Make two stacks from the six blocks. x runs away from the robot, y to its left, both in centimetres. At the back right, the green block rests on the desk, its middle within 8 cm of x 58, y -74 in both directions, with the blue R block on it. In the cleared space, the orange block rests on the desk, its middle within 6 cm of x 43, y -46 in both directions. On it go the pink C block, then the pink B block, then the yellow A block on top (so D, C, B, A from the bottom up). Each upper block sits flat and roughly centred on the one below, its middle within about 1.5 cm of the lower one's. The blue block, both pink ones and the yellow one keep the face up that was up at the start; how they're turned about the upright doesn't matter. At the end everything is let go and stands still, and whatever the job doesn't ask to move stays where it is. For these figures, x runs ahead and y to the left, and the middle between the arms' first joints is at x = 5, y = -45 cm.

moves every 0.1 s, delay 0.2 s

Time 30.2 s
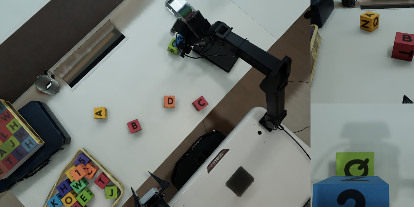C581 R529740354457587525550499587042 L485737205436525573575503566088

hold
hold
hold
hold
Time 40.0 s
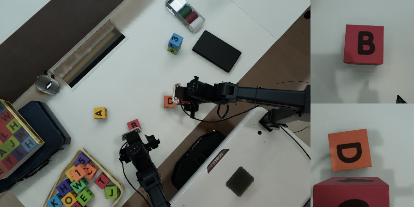C581 R528741289451587506510499600043 L480742247476584548591502542077

R494497498499495501490 L502501505496502498500
R493497498499496501490 L501502504497501499500
R492496499499497501490 L501502505
R491496499499497501490 L501501505
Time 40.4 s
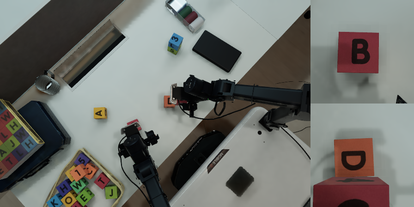C581 R526741289451587502503499600043 L480743250479587545592501540077

R492496499 L500500505499501499500
R495497498 L500500502
R498498498
R499499498
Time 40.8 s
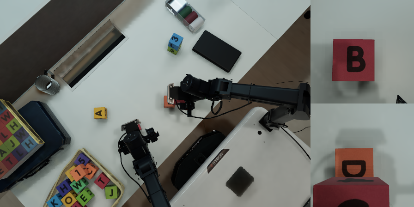C581 R524740289450587501501499600043 L480743252480587545592501539077

R499498498
R499498498
R499498498
R499499498
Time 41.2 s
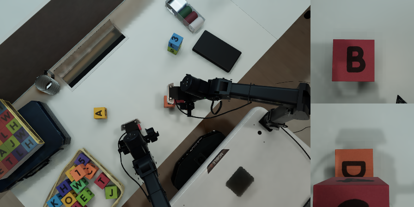C581 R524740289450587501501500600043 L480743252480587544592501539077

hold
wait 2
R489501500500499500490 L497506505
R478504500 L495513510
R479512499 L493520514
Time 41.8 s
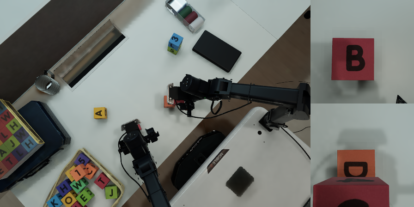C581 R522740289450587500500500600043 L480744252481588544592501539077

R485518499 L492522516
R491515500 L492522517
R495510501 L492522516
R498504501501500501533 L494517513501499501488
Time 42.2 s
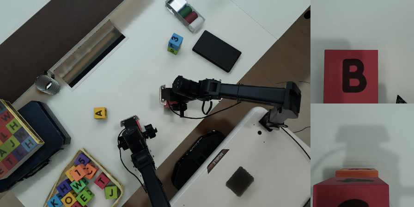C581 R516746289451587499498500600043 L478753257481588543592501539077

R500503501501500500533 L495512511501499501488
R500502501501500500527 L496505507501499501460
R500502501501501500508 L497501503501499501460
R500502501 L498499501501499501460
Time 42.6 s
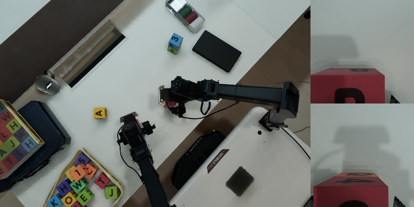C581 R515746289450587499498500600074 L477759261481588543592501539052

R501502501 L498499501501499500460
R501502501 L498500501501499500460
L499500501501499500460
R506489501
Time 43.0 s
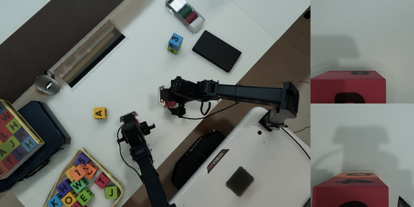C581 R515747289450587500499499600075 L476759261481588543592501539044

R513478501
R524469503500502500500 L501488500
R530467505499505500500 L503475501
R530477506499507499500 L508465503500502500490
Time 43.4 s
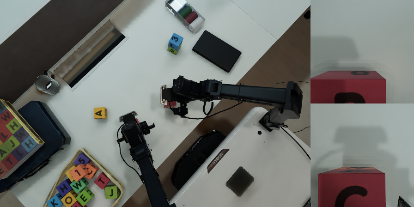C581 R519740289450586501499499600075 L476758261481588544592500539044

R527487507500507499500 L513462505500504501490
R524492507500507499500 L517465505499505500490
R516494505500506499500 L512477502499503500490
R516495505499506499500 L515479503499504500490
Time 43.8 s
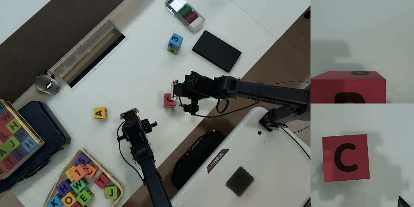C581 R529733291450586504507499600075 L480745264482587545593500536044

R521497507499507499500 L520477506498506500490
R524496509500508500500 L525471511499508500490
R517497507500506500500 L518479507500506500490
R516499506500506500500 L518482505499506500490
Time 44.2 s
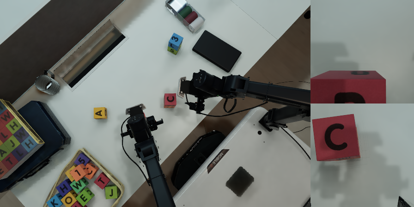C581 R536732294451587508515499599075 L487736268486587546596500529044

R520500507500508500500 L522479506499508500490
R523498510500509500500 L527473511500510500490
R515498508500506500500 L519485506498507500490
R520499508500507500500 L518487506498506500490
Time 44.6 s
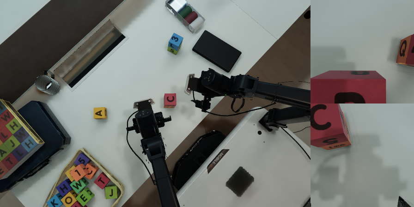C581 R543731296451586512523499597075 L495727272489587548598500520044

R528500510499510500500 L522484508498507500490
R523499509500509500500 L519485507499506500490
R524500510500509500500 L522490507499506500490
R528501510499509499500 L524495508498506500490
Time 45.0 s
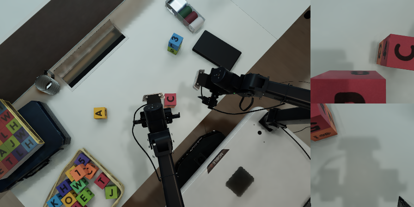C581 R551731300452586518533499594075 L503721275494587549599500512044

R523499509499508500500 L521497508499506500490
R519500507500506499500 L516503506499504500490
R518501506500505499500 L512508505499503500490
R519500506500505499500 L513509506499503500490
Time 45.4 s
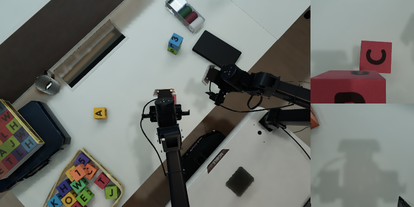C581 R559731302454586521541499591075 L510720278497588548600500506044

R516500505499504500500 L512507506500503500490
R512501504499503500500 L508506504
R509501503 L505506503
R508501501499501499500 L504506502
